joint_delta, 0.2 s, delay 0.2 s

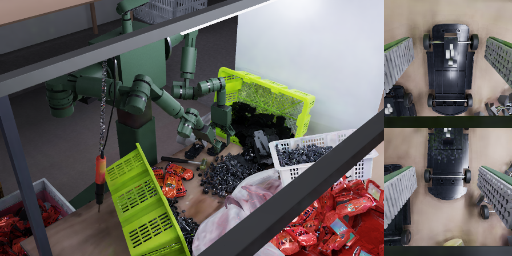R joints -3 112 116 57 9 20 -81, 365 132 44, -1 52 -85, 100 1 -1, 66. L joints -101 -116 130 -101 19 129 -124, 363 219 28, -1 8 -100, 100 0 -1, 74. Camera 1213 -1298 1292, -46 68 -56, 83 56 0

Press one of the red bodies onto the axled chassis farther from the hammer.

R523488509528499493501493 L483501505489489524490502
